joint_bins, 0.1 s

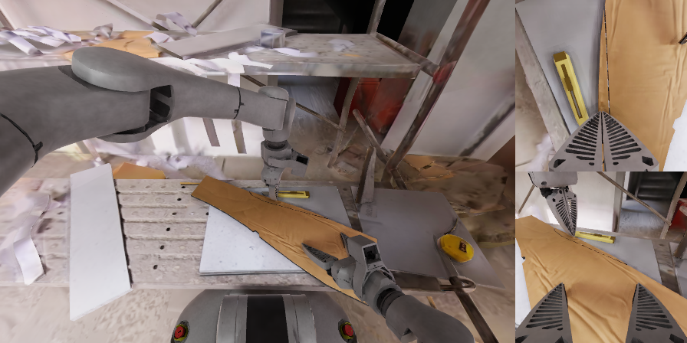R joints -109 -9 3 -145 1 -30 11, 345 -183 32, 79 21 -58, 26 -97 0, 119. L joints -37 7 110 -73 -26 42 -60, 509 -43 42, -1 -4 -100, -94 33 -1, 0. Base. Camera 50 23 629, 71 -1 -71, -1 -100 0

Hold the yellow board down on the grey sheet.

128 128 128 129 128 129 128 252 129 128 128 128 128 128 129 0 128 128 128
